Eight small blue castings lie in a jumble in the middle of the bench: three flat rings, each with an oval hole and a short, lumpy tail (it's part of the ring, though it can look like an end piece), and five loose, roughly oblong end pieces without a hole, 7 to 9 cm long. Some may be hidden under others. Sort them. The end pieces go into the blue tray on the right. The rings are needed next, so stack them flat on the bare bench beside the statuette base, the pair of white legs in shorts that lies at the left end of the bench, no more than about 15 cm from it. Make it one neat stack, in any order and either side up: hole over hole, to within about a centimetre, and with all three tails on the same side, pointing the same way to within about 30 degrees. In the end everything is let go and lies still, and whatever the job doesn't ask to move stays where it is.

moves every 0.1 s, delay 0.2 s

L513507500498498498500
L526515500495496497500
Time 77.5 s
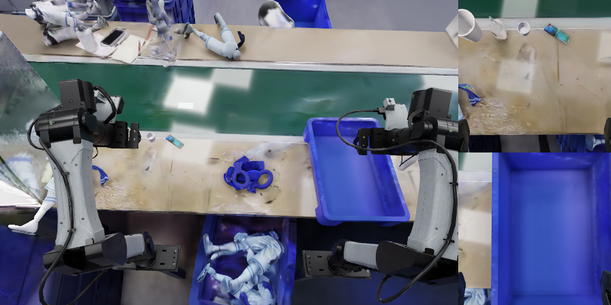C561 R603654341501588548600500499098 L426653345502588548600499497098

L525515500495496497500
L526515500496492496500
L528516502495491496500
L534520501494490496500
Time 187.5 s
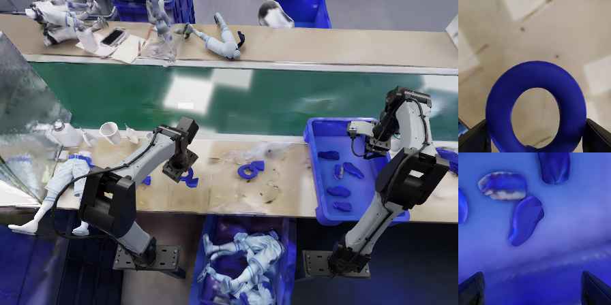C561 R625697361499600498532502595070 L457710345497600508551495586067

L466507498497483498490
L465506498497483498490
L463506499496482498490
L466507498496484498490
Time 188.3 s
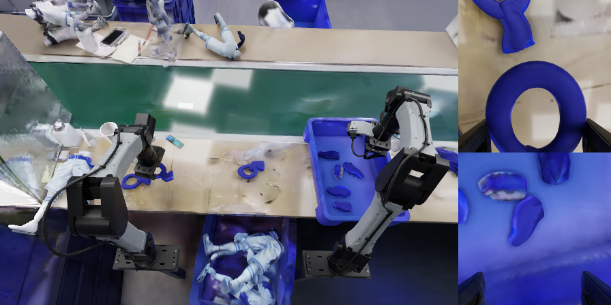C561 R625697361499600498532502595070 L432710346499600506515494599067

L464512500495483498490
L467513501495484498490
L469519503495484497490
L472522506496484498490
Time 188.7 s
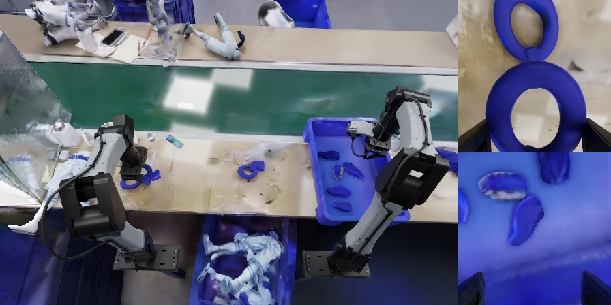C561 R625697361499600498532502595070 L420711344499600504496496600067

L474524506496484498490
L481520507497488498490
L489520505497492498490
L493521506498495499490
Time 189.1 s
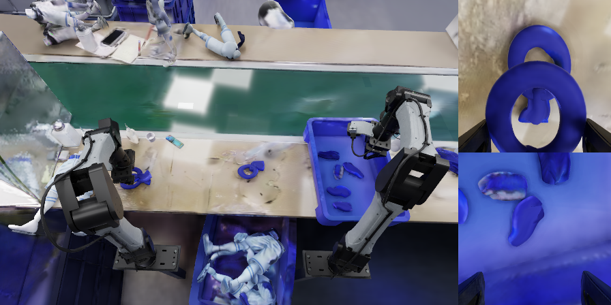C561 R625697361499600498532502595070 L412716343501600501481499598067

L496523505497497499490
L498524500496497498490
L499525497495497498490
L499524495495498498490
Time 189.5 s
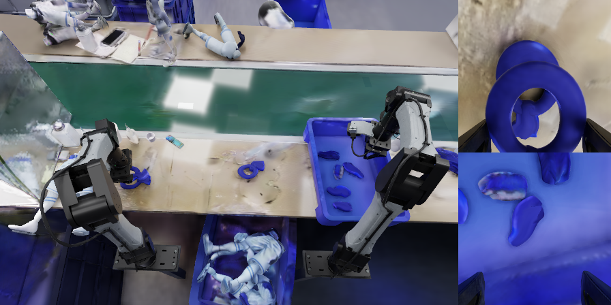C561 R625697361499600498532502595070 L410719346500600503479497598067

L499524495495498498490
L499524495495498498490
L500523495494498498490
L501521494494498498490
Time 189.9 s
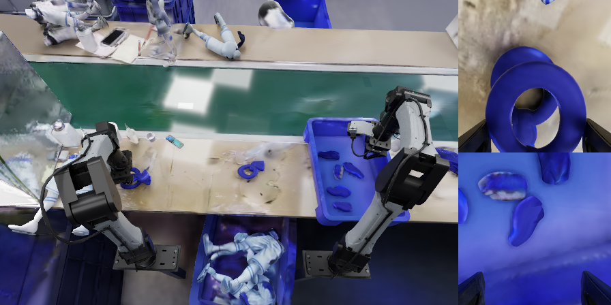C561 R625697361499600498532502595070 L409721346500600504478496597067

L501518495495498498490
L501516495495498498490
L501516495495498498490
L501516495495498498490
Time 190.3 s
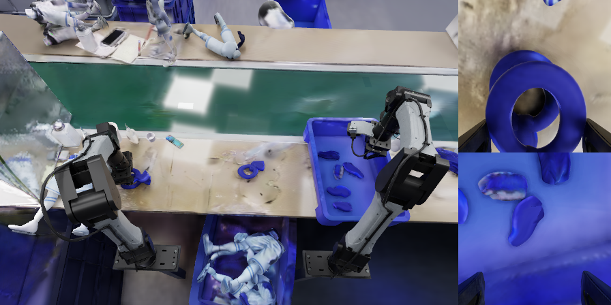C561 R625697361499600498532502595070 L409722346500600503478497598067

L501516495495498498490
L501512496496499498490
L500507498
L500503500
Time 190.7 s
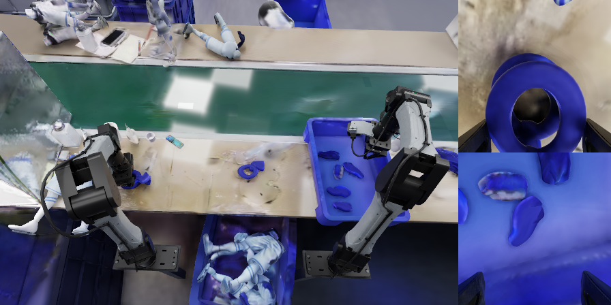C561 R625697361499600498532502595070 L409726345502600499477501597067

hold
hold
hold
L500500500500500500532
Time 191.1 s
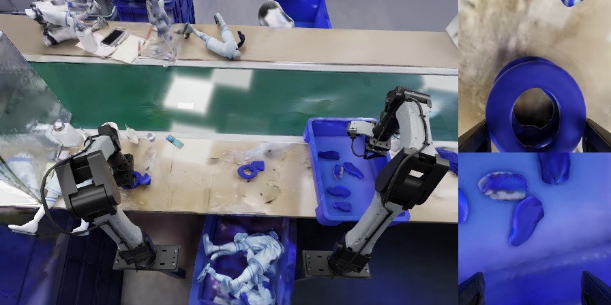C561 R625697361499600498532502595070 L409726345502600499477501597067

L500500500500500500532
L500500500500500500525
hold
hold
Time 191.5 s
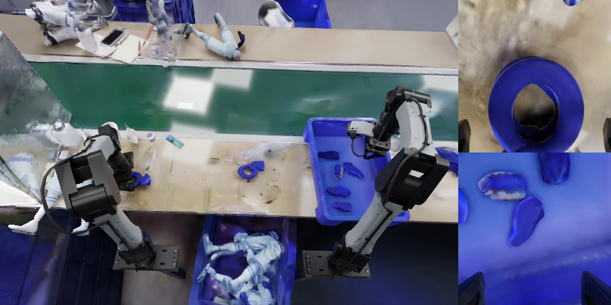C561 R625697361499600498532502595070 L409726345502600499477502597097

hold
L499491503
L498482506
L497467508
L496455511503500502500
L496448511504500502500
L496442511506500503500
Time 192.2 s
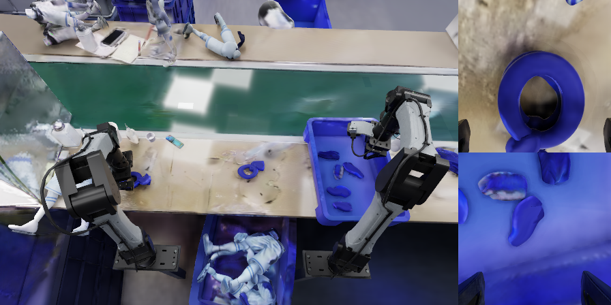C561 R625697361499600498532502595070 L409721344504600494477507597097

L496454512508521503500
L496470511508541502500
L498482506506559501500
L499485504505568501500
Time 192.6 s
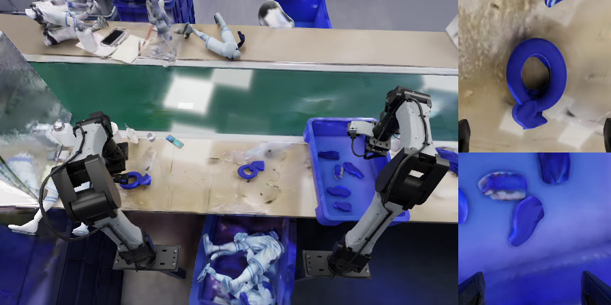C561 R625697361499600498532502595070 L409710346503600496489504599097

L499486505505573501500
L499486505505574501500
L514486505505561501500
L529486507504547501500
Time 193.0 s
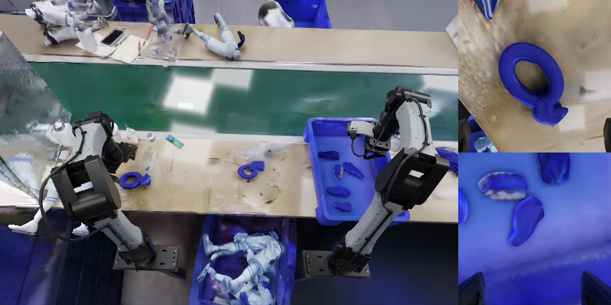C561 R625697361499600498532502595070 L408710346503600496551502586097

L532486506504533501500
L537487504504527501500
L539489501503523501500
L539489501503521501500
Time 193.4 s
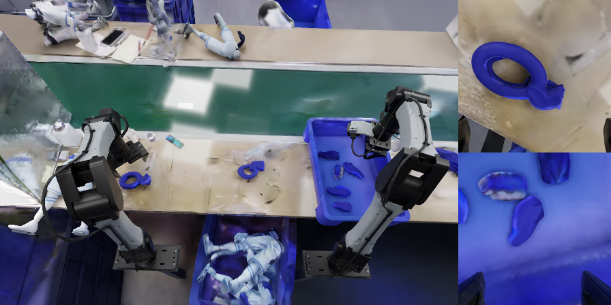C561 R625697361499600498532502595070 L417709348502600497580500559097

L540490501503520501500
L541490501503520501500
L538490501503519501500
L538490501503519501500
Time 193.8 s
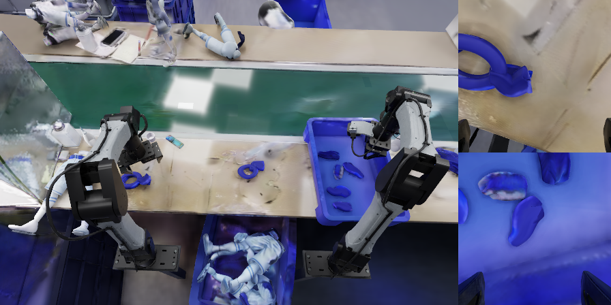C561 R625697361499600498532502595070 L430709350502600497591500541097

L540490502503520501500
L538490503503519501500
L539490505503519501500
L541490508503519500500
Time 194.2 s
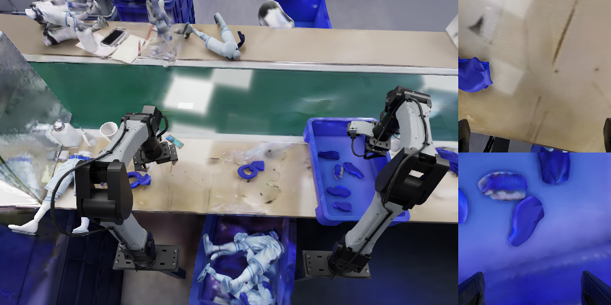C561 R625697361499600498532502595070 L443709350501600496597500522097

L539491508502519500500
L540493507502519501500
L541493507502520501500
L539492506502519500500
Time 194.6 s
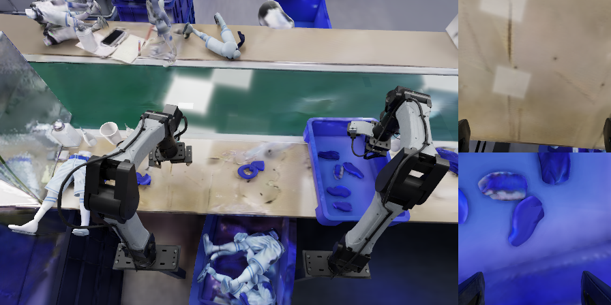C561 R625697361499600498532502595070 L455708351501600497600499505097

L540492506502520500500
L542492506502520500500
L541493506502520500500
L541493506502520500500
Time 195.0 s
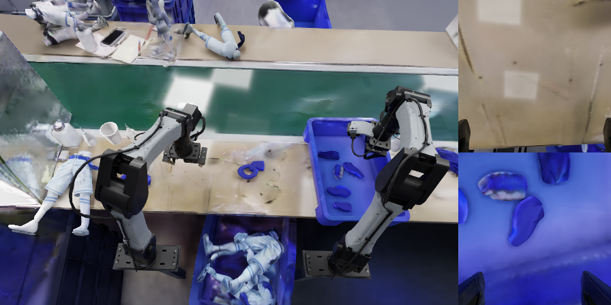C561 R625697361499600498532502595070 L468708353500600497599499486097

L543493506502521500500
L541492506502520500500
L542493504502520500500
L543493505502521500500
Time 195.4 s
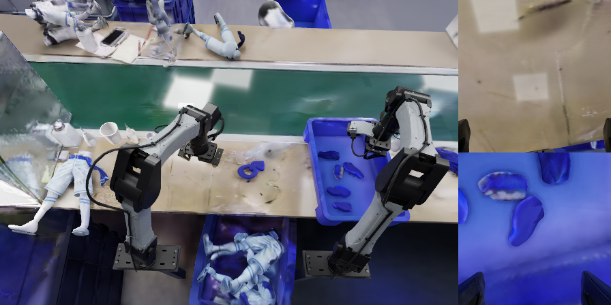C561 R625697361499600498532502595070 L481708354500600496594499467097

L541493505502520499500
L542494504502521499500
L543494504502521500500
L542494504502520500500
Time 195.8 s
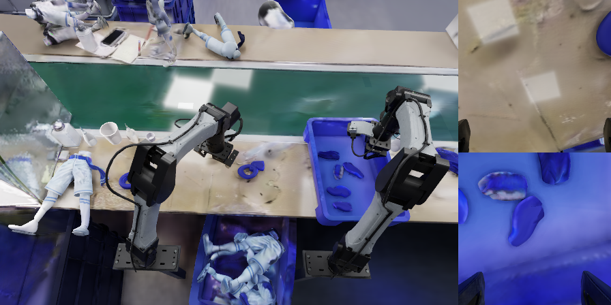C561 R625697361499600498532502595070 L493708356499600496587499451097

L543496503502521499500
L544496503502522499500
L541496503502521499500
L537501502502520499500
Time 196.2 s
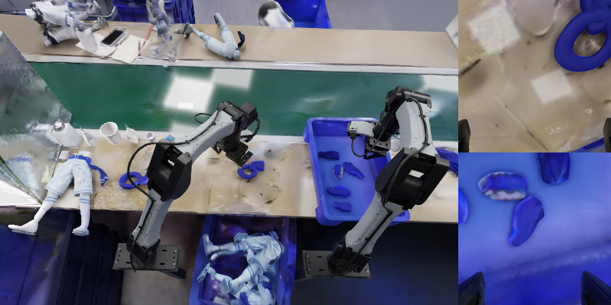C561 R625697361499600498532502595070 L507709358499600496576499435097

L531504501502518499500
L526505501502517500500
L523504499502515500500
L520502499502513500500
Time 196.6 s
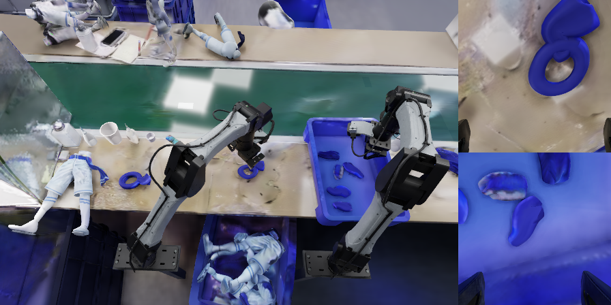C561 R625697361499600498532502595070 L516711359499600497565498424097

L514499498502510500500
L509500498502507499500
L506501498502505500500
L504504496501504500500
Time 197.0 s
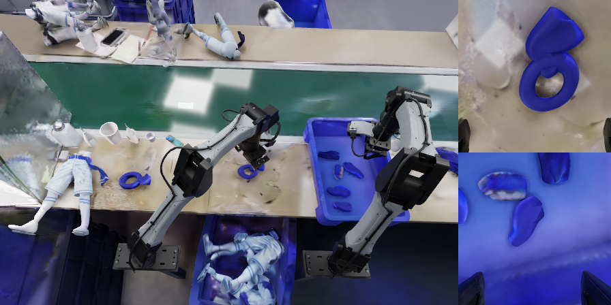C561 R625697361499600498532502595070 L520713360498600496558498419097

L505505495502504500500
L504505494501504501500
L504498494502504500500
L505493496503504499500
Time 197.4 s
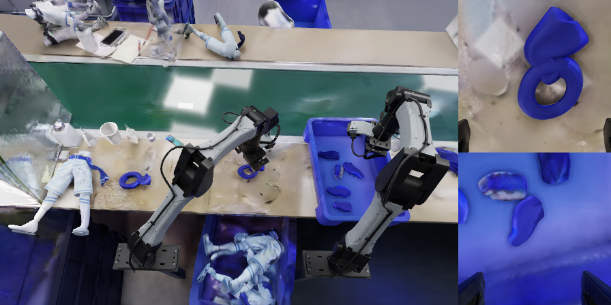C561 R625697361499600498532502595070 L520718359497600495558498419097

L504492496502503499500
L506487497503503498500
L506487498503503498500
L506487498503503498500
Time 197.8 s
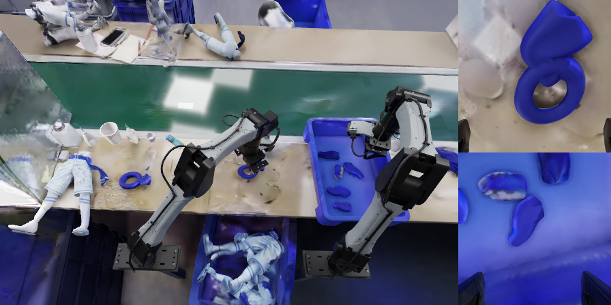C561 R625697361499600498532502595070 L520719359497600495558498419097

L506487498504504498500
L505487499503503498500
L504487499503502498500
L501488501
L500491502
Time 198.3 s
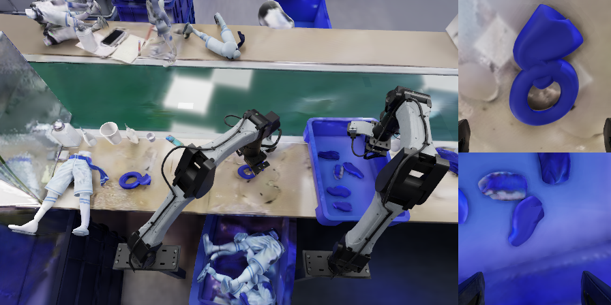C561 R625697361499600498532502595070 L521718358497600496556498417097

L499496501
hold
L499503500
L500503500
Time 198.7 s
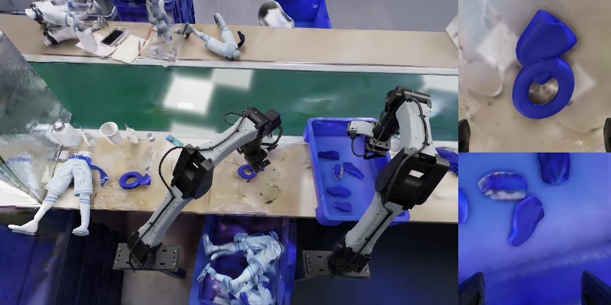C561 R625697361499600498532502595070 L522715358499600498556499417097

L500502500
L500502500
L500502500
L500502500
L500502500
L500502500
L500502500
L502514497
L503523495
L502526492
L502516492
